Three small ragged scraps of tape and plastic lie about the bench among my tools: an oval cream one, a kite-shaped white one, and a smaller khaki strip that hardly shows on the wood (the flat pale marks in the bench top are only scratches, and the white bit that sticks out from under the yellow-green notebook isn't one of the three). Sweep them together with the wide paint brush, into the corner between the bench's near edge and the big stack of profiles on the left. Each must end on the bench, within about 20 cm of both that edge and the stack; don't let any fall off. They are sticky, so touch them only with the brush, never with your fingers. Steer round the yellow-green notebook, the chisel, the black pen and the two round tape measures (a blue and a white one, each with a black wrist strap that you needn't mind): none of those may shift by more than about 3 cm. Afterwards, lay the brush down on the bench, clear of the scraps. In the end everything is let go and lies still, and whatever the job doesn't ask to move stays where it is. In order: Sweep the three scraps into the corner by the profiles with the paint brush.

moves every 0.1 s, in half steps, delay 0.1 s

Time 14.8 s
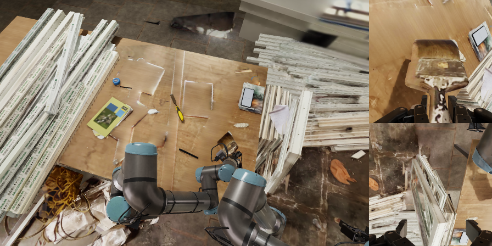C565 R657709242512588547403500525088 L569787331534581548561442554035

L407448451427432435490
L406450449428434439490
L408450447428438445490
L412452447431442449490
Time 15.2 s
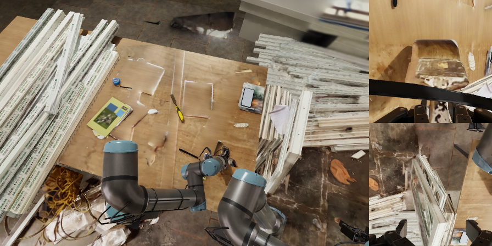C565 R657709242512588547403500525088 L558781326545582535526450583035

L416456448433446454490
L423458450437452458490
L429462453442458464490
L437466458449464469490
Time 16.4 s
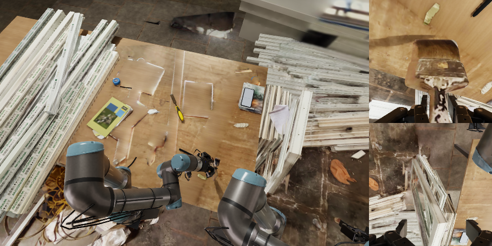C565 R657709242512588547403500525088 L539772314562577515479499598035

L500496500
L500496500
hold
hold
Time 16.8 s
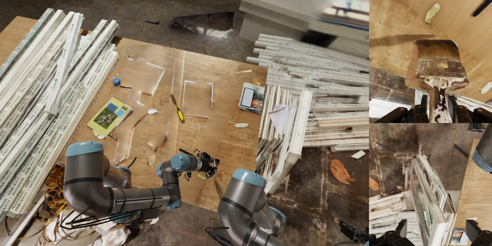C565 R657709242512588547403500525088 L539772314562577515478499598035

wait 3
L504528502
L506578503
L506604503
L504592504
L502568502
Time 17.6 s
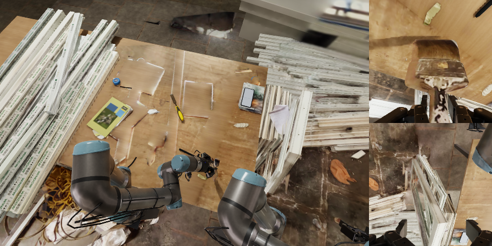C565 R657709242512588547403500525088 L540778314563577515478499598035

L500540500
L500522500
L500512500
L500506500
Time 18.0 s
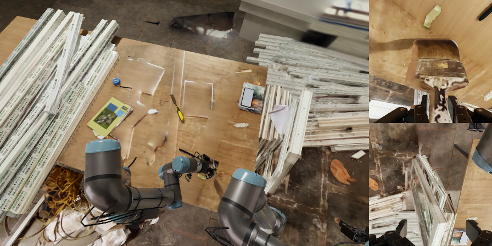C565 R657709242512588547403500525088 L540784314563577515478499598035

hold
hold
hold
hold
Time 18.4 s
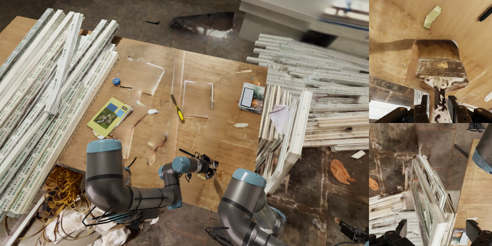C565 R657709242512588547403500525088 L540785314562577515478499598035

hold
L500500500
L500502500
L500504500
L500506500
L500508500
L500508500
L500508500
L500508500
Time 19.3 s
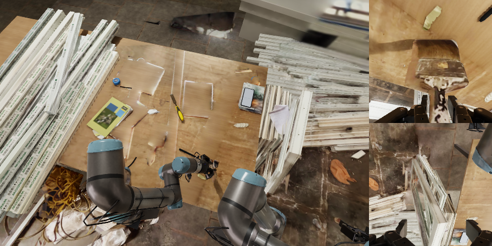C565 R657709242512588547403500525088 L540785314562577515478499598035

L500508500
L500510500
L500510500
L500510500
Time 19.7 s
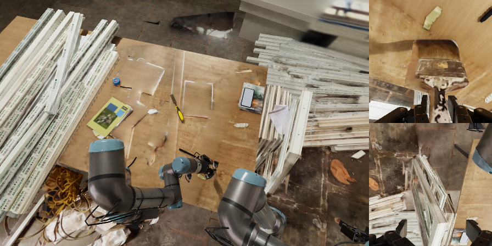C565 R657709242512588547403500525088 L540786314562577515478499598035

L500508500
L500508500
L500508500
L500508500
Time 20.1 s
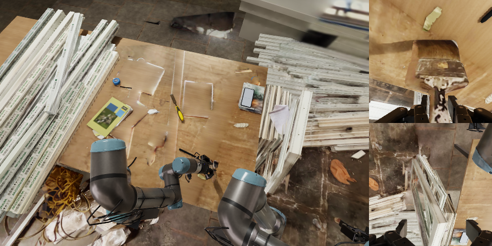C565 R657709242512588547403500525088 L540787314562577515478499598035

L498510500
L500500500
hold
L500498500
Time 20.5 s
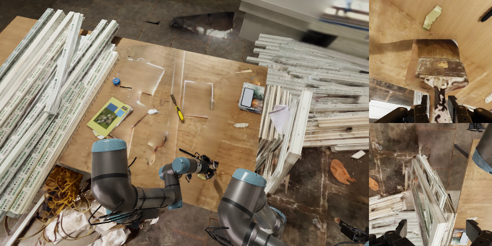C565 R657709242512588547403500525088 L540787314563576515478499598035

L500496500
L500494502
L500492502
L502492502
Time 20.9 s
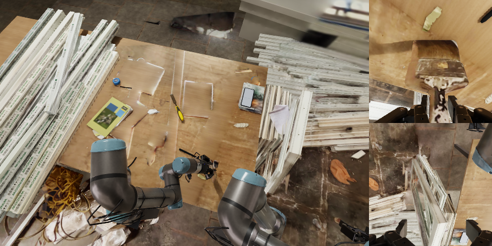C565 R657709242512588547403500525088 L540787314562577515478499598035

L502492502
L502490500
L502488500500500496490
L500490500
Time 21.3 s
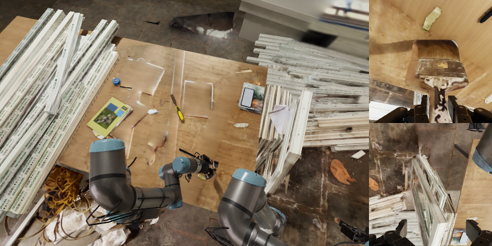C565 R657709242512588547403500525088 L540787314562577515478499598035

L498494498
L492496497
L483500496
L473500495500502500490
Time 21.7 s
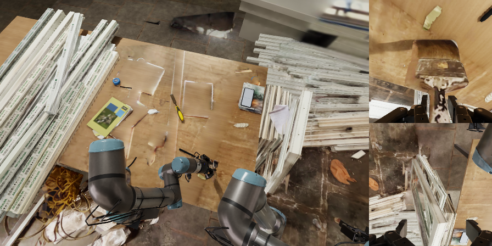C565 R657709242512588547403500525088 L540786314563576514478500598035

L465500491500504500490
L459500490500506500490
L455498490502508500490
L453498489502508500490
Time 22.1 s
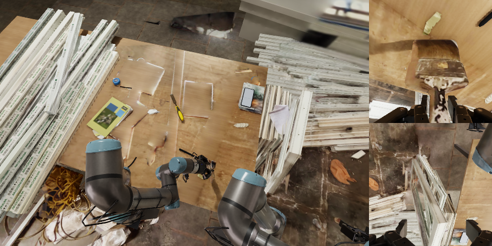C565 R657709242512588547403500525088 L536786313563576514480500598035

L453498489500508500490
L453498489500508500490
L453498489500508500490
L453498489500512498490
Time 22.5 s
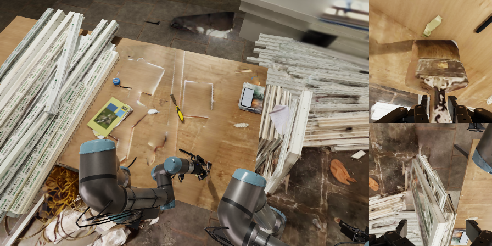C565 R657709242512588547403500525088 L530786312563577512483499599035

L453498491500516498490
L451500491500520498490
L451500491500522500490
L451500493500522500490
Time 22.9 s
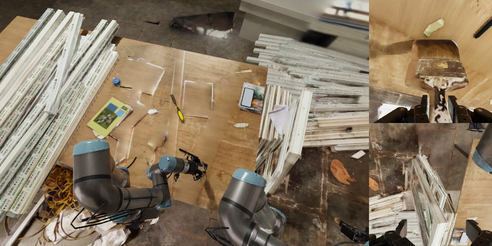C565 R657709242512588547403500525088 L524786311564576508489499599035

L451498493500522500490
L451500495500522500490
L451498497500520500490
L452500499500520500490
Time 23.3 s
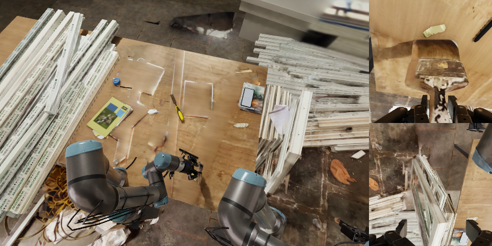C565 R657709242512588547403500525088 L519786310564576502498499600035

L450500499500518500490
L450500499500518498490
L450500499500518498490
L450500501500516498490
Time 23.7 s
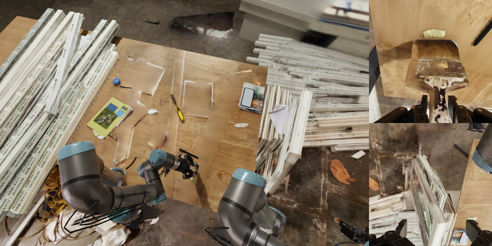C565 R657709242512588547403500525088 L513786310564576497506499600035

L452500503500516500490
L450500503502514500490
L450500505502514500490
L450498505500512500490
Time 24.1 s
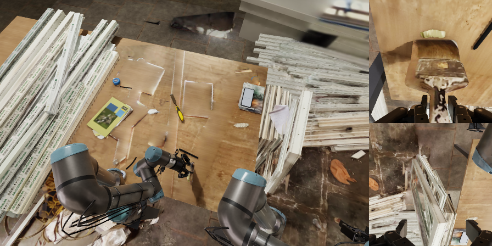C565 R657709242512588547403500525088 L507786310564576492513499599035

L450498505500512500490
L450498505500512500490
L452500505500512500490
L452500507500512500490
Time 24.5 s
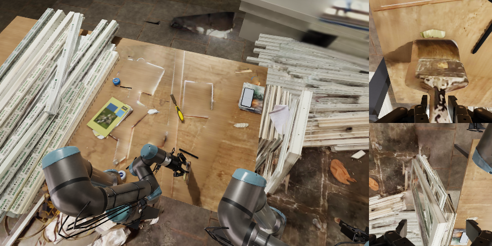C565 R657709242512588547403500525088 L501786311564576489518499598035

L453500509500510500490
L451500509500510500490
L451500511500508500490
L451500511500508500490
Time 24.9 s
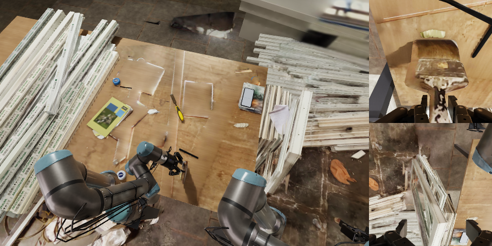C565 R657709242512588547403500525088 L495786312563576486522499597035

L451500511500508500490
L451500511500508498490
L453500511500508498490
L453498511500508498490
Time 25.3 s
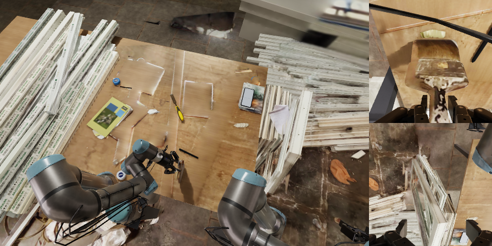C565 R657709242512588547403500525088 L489786313562576484526499597035

L453498513500506500490
L453498513500506500490
L455498515
L455498515502506500490
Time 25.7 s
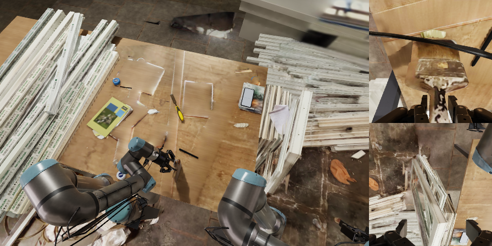C565 R657709242512588547403500525088 L483787314562576482528499596035

L455498515
L453498515502506498490
L455498515
L453496517
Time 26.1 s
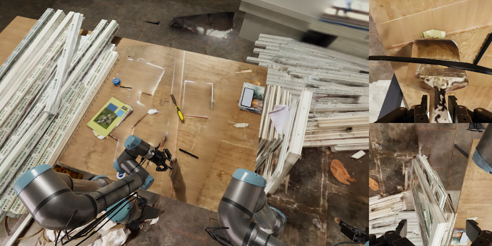C565 R657709242512588547403500525088 L478787316562576481530499595035

L455496517500504500490
L454496519
L454498519
L454498519
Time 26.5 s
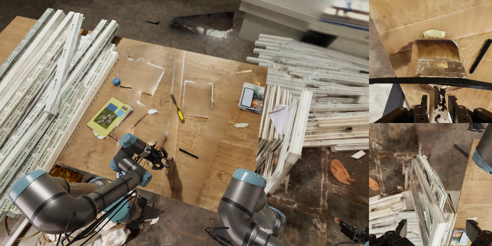C565 R657709242512588547403500525088 L472787318561576480532499595035

L453498517500504500490
L455498517
L455498517
L455498517
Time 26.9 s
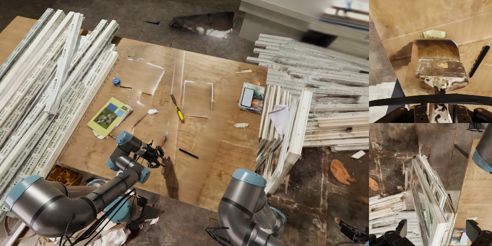C565 R657709242512588547403500525088 L466787320561577479533499594035

L456498519
L456498519
L454498519
L454498519
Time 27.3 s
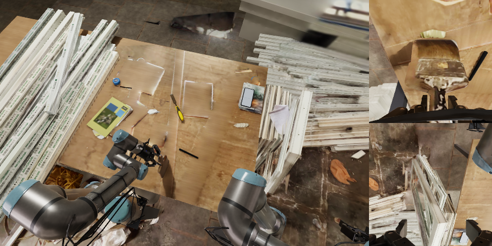C565 R657709242512588547403500525088 L461787321561577479534499594035

L454498519500502498490
L454498519
L456498519
L456498519
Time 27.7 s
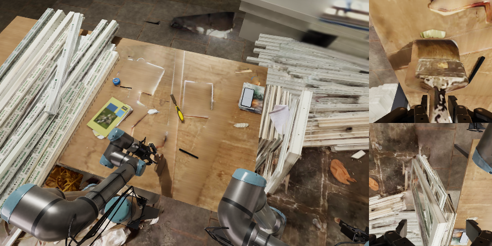C565 R657709242512588547403500525088 L455787323561576478534499594035

L456500519
L454500519
L454500519
L454500519
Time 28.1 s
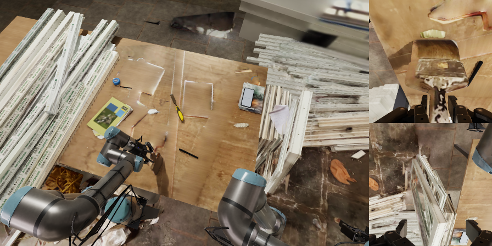C565 R657709242512588547403500525088 L450787325561576478535499594035

L454500519
L454500519
L454500519
L454500519
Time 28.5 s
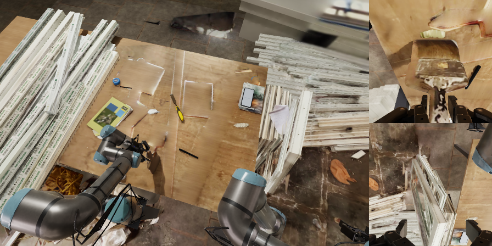C565 R657709242512588547403500525087 L444787327561576478535499594035

L454500521
L454500521
L454500521502498500490
L454500519
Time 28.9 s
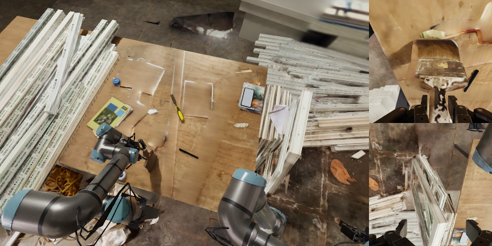C565 R657709242512588547403500525087 L439787330561576478535499594035

L452500519
L452500519500496500490
L454500519
L454500519
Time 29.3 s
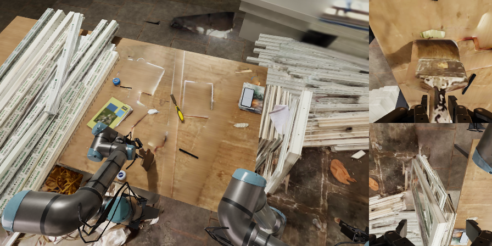C565 R657709242512588547403500525087 L433787332562576479534499594035

L454500519500496502490
L454500519500496502490
L452500519500494502490
L451500517
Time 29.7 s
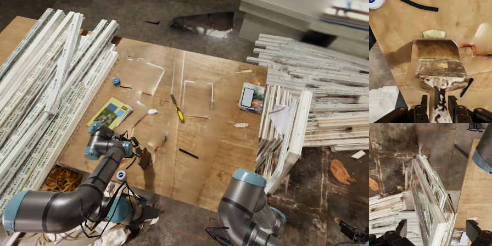C565 R657709242512588547403500525087 L428787334562576480532499595035

L451500517500494500490
L451500517
L453500517500494500490
L453500517500494500490
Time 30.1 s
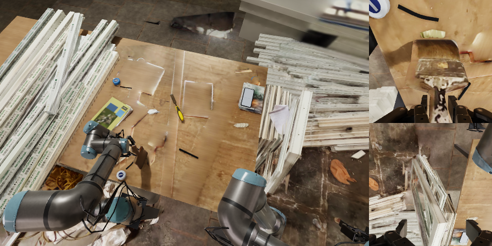C565 R657709242512588547403500525087 L422787336562576481530499595035

L453500517500492500490
L451500517500492500490
L451500517500492500490
L451500517500492500490
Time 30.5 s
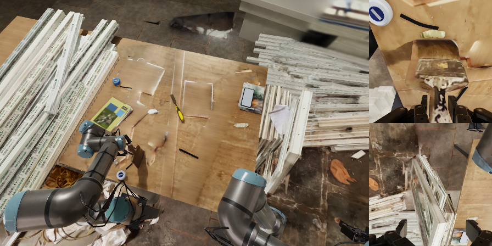C565 R657709242512588547403500525087 L416787337563576483527499596035

L451500517500492500490
L451500515500492500490
L451500515500492500490
L451500515500492500490
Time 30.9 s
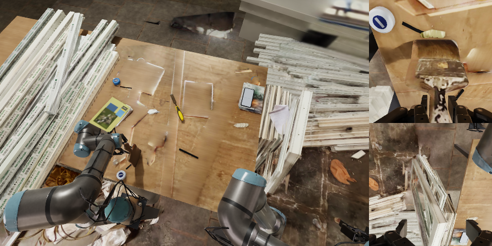C565 R657709242512588547403500525087 L411787339563576485524499597035

L451500513500492500490
L451500513500492500490
L451500513500492500490
L449502513500492500490
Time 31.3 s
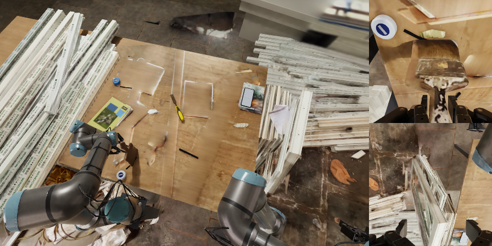C565 R657709242512588547403500525087 L405787341564576487521499598035

L449502513500492500490
L449502511500492500490
L451500511500492500490
L451500511500492500490
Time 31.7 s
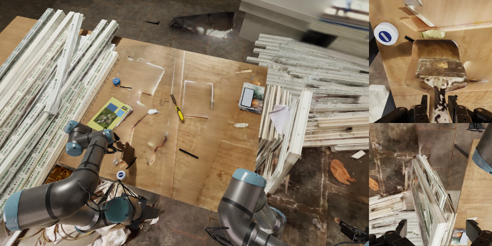C565 R657709242512588547403500525087 L399787342564576489517499598035

L451500511500492502490
L451500509500494502490
L451500509500494502490
L449500509500494500490
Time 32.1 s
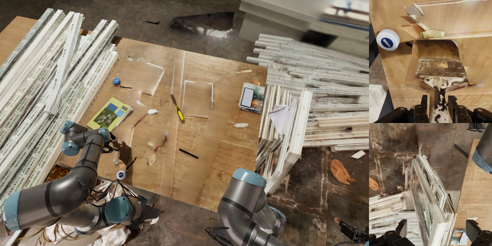C565 R657709242512588547403500525087 L393787343564576491514499599035

L449500509500492500490
L449502509500492500490
L451502509502492500490
L450502507502494500490
